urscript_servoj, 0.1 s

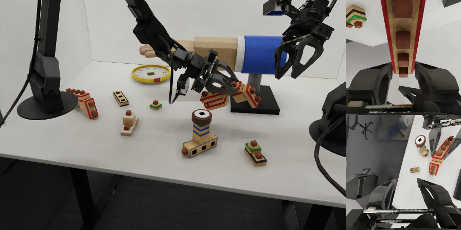R joints 3 -6 34 20 93 -102, 188 -213 235, -50 31 -81, 86 27 -42, 65. L joints -39 18 38 -108 48 -20, 246 -92 162, 0 -90 -44, 96 -14 26, 31. Camera -451 -73 476, 84 17 -52, 20 -98 0
servoj([0.0439, -0.1122, 0.5848, 0.3418, 1.6149, -1.7757]) # right
rq_move(10) # right
servoj([-0.6767, 0.3179, 0.6680, -1.8777, 0.8305, -0.3413]) # left
rq_move(138) # left

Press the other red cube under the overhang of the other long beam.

servoj([0.0293, -0.1236, 0.5921, 0.3357, 1.6191, -1.7737]) # right
rq_move(11) # right
servoj([-0.7487, 0.4089, 0.4962, -1.8017, 0.6985, -0.6286]) # left
rq_move(255) # left
